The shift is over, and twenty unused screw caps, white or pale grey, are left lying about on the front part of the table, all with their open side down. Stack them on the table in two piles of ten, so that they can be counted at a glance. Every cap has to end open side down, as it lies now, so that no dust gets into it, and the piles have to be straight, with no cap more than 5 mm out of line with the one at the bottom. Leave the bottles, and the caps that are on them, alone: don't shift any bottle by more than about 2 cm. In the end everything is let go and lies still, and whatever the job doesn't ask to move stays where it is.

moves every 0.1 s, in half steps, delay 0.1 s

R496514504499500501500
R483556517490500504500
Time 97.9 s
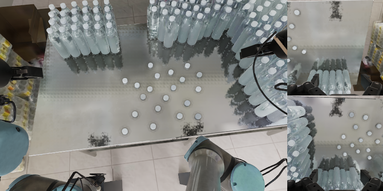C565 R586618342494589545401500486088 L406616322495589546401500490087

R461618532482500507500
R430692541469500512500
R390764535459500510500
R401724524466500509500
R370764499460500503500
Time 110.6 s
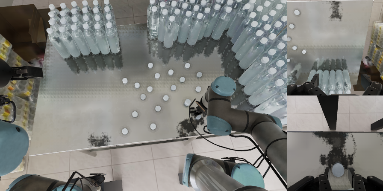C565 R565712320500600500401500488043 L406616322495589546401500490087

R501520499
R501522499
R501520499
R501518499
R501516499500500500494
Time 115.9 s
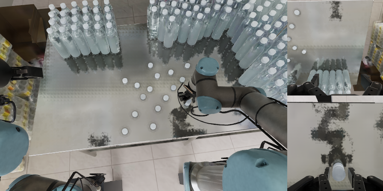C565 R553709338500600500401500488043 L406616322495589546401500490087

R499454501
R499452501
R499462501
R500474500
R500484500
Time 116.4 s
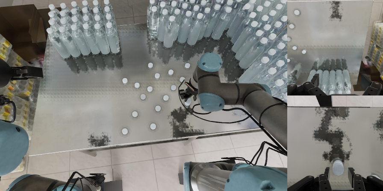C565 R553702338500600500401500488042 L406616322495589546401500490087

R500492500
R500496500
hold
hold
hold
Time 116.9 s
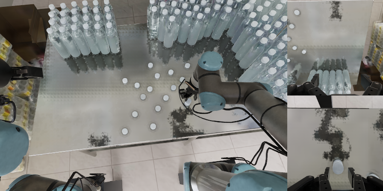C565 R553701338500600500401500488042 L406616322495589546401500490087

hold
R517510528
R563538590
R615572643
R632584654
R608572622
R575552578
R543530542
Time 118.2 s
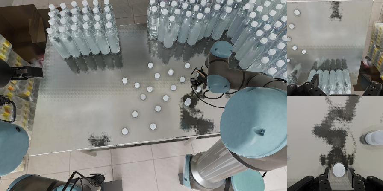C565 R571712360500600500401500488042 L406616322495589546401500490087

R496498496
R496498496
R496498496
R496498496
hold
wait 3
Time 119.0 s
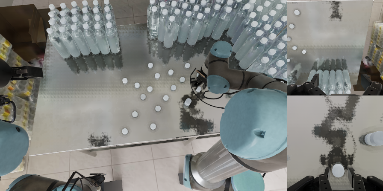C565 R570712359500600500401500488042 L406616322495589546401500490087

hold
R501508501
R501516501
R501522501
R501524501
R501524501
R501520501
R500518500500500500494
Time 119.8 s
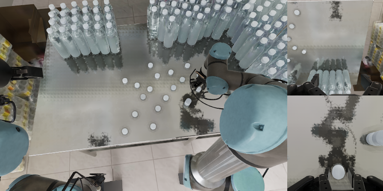C565 R570715359500600500401500488042 L406616322495589546401500490087

R501514499500500500494
R501512499500500500473
R500508500500500500473
R501494501500500500476
R501480501500500500479
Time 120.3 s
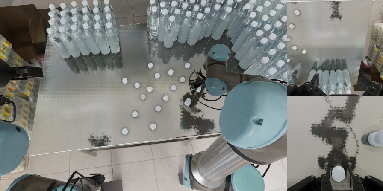C565 R570716359500600500401500488032 L406616322495589546401500490087

R501466501500500500487
R501466501500500500488
R501474501500500500488
R501482501
R501490501
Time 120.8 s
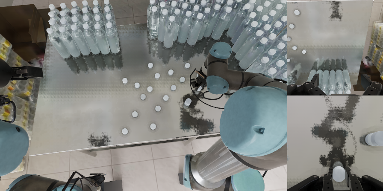C565 R570713359500600500401500488028 L406616322495589546401500490087

R501494501
hold
hold
hold
hold
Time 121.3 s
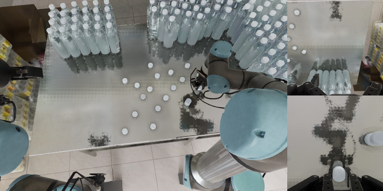C565 R570712359500600500401500488028 L406616322495589546401500490087

hold
R476484476
R425446422
R379416360
R371412343
R398432370
R434458410
R464478448
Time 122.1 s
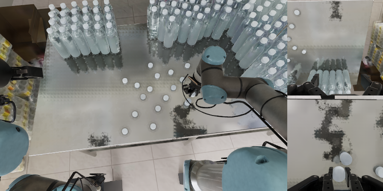C565 R556701343500600500401500488028 L406616322495589546401500490087

R483490472
R493496487
hold
R504504507
R507504510
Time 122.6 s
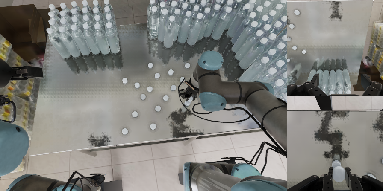C565 R552699337500600500401500488028 L406616322495589546401500490087

R507504510
R506502511
R504502507
R501500504
hold
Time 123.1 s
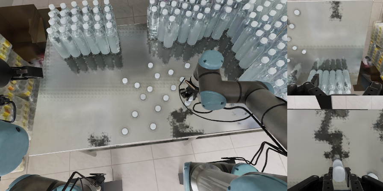C565 R553700338500600500401500488028 L406616322495589546401500490087

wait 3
R497512497
R499522496
R499532496
R500534497
R500534497
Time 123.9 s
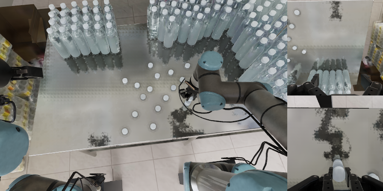C565 R553701338500600500401500488028 L406616322495589546401500490087

R500532497
R499526499
R499520499
R500514500500500500515
R499510499500500500515
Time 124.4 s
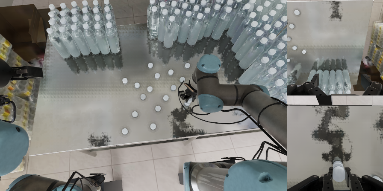C565 R553705338500600500401500488028 L406616322495589546401500490087

R501496499500500500515
R500482497500500500515
R500468497500500500512
R500458500
R500454500
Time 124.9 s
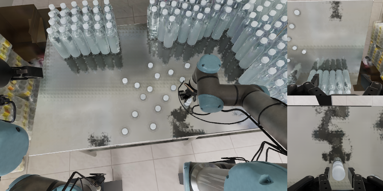C565 R553704338500600500401500488043 L406616322495589546401500490087

R500456500
R500466500
R500478500
R500488500
R500494500
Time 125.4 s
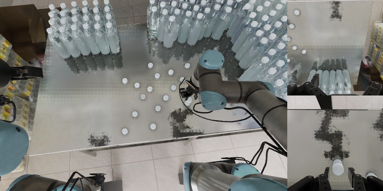C565 R553698338500600500401500488043 L406616322495589546401500490087

hold
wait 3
R493504516
R471520553
R441544598
R411572637
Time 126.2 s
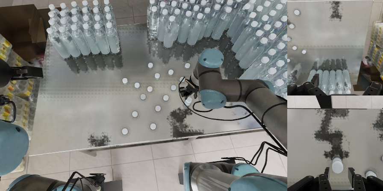C565 R552698340500600500401500488043 L406616322495589546401500490087

R392592649
R399592630
R423572590
R450548554
R472528529
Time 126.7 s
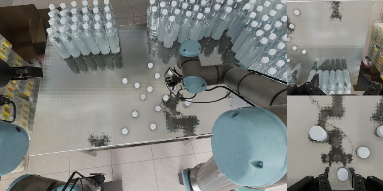C565 R538710360500600500401500488043 L406616322495589546401500490087

R487514513
R494508506
R497504503
hold
hold
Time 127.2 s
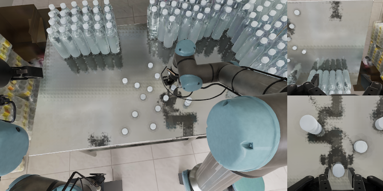C565 R536712362500600500401500488043 L406616322495589546401500490087

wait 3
R501506499
R501514499
R501520499
R501524499
R501524499
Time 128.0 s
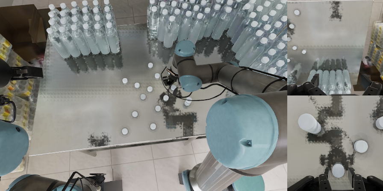C565 R536713362500600500401500488043 L406616322495589546401500490087

R501520499
R501518499499500499494
R501514499499500499494
R501512499499500499473
R501508499500500500473
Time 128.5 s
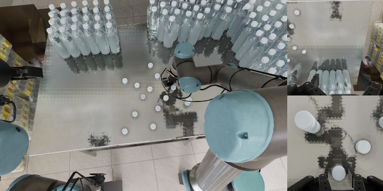C565 R536716362500600500401500488041 L406616322495589546401500490087

R500494500500500500476
R500480500500500500479
R501468499500500500488
R500466500500500500488
R500472500500500500488
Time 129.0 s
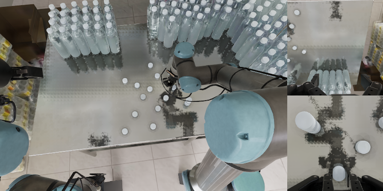C565 R536715362500600500401500488028 L406616322495589546401500490087

R500482500
R500490500
R500494500
hold
hold
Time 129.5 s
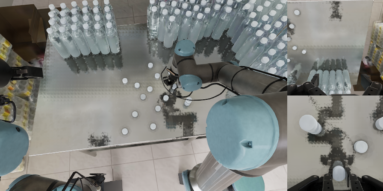C565 R536712362500600500401500488028 L406616322495589546401500490087

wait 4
R511488489
R540458456
R574424413
R601404370
R605402349
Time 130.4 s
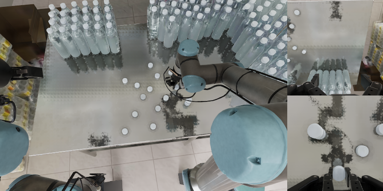C565 R540707357500600500401500488028 L406616322495589546401500490087

R590422362
R561450397
R536474434
R519488463
R510496481
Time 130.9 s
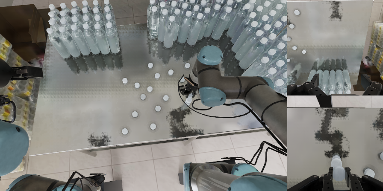C565 R552696340500600500401500488028 L406616322495589546401500490087

R506500491
R503500497
hold
hold
hold
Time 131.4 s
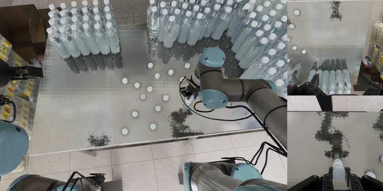C565 R553696338500600500401500488028 L406616322495589546401500490087

hold
R497510503
R499518504
R499526501
R500530500
R499530499
R499528499
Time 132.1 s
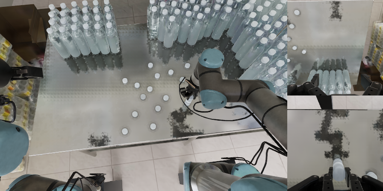C565 R553698339500600500401500488028 L406616322495589546401500490087

R499526499
R499520499
R499516499
R499512499
R499510499500500500515
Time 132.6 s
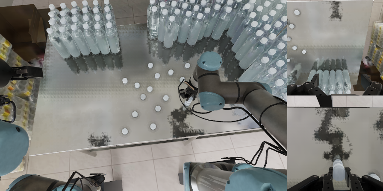C565 R553702339500600500401500488028 L406616322495589546401500490087

R499508499500500500515
R499492499500500500515
R499478499500500500515
R500466497500500500512
R500464500
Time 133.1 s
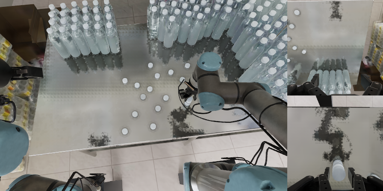C565 R553702339500600500401500488043 L406616322495589546401500490087

R500472500
R500482500
R500490500
R500494500
hold
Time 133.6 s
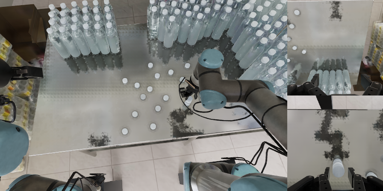C565 R553698339500600500401500488042 L406616322495589546401500490087

hold
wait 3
R468502513
R396504538
R315512555
R291516554
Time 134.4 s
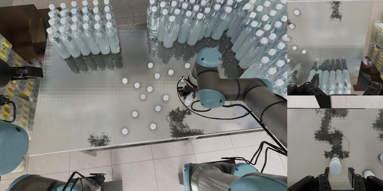C565 R549698340500600500401500488042 L406616322495589546401500490087

R328516539
R383512523
R434508511
R468504505
R484502502
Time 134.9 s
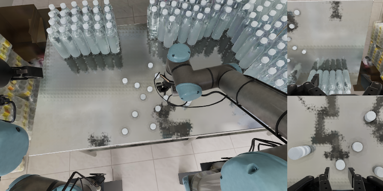C565 R526700346500600500401500488042 L406616322495589546401500490087

R492502500
hold
hold
hold
hold
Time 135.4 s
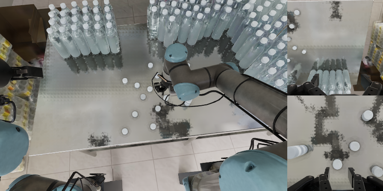C565 R524700346500600500401500488042 L406616322495589546401500490087

hold
R503512500
R503524500
R503536500
R503544500
R501546499
R501548499
R501548499
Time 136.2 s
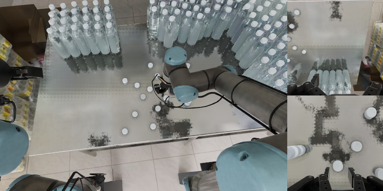C565 R525705346500600500401500488042 L406616322495589546401500490087

R501546499
R500542500
R500538500
R500536500
R501530499
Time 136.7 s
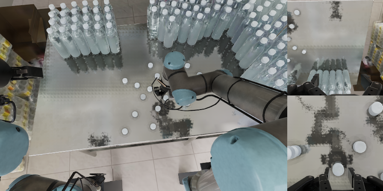C565 R525711346500600500401500488042 L406616322495589546401500490087

R501528499
R501526499
R501522499
R501518499500500500494
R500514500500500500494
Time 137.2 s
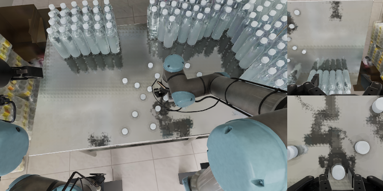C565 R525715346500600500401500488042 L406616322495589546401500490087

R500510500500500500473
R500508500500500500473
R501492499500500500476
R501480499500500500479
R501466499500500500488
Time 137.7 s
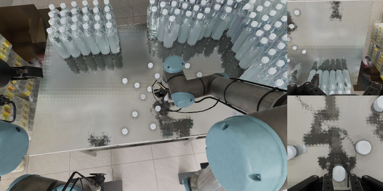C565 R525716346500600500401500488028 L406616322495589546401500490087

R500466500500500500488
R500472500500500500488
R500482500
R500490500
R500494500
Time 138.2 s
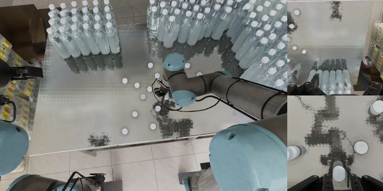C565 R525712346500600500401500488028 L406616322495589546401500490087

hold
hold
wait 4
R518486501
R564446498
R619398484
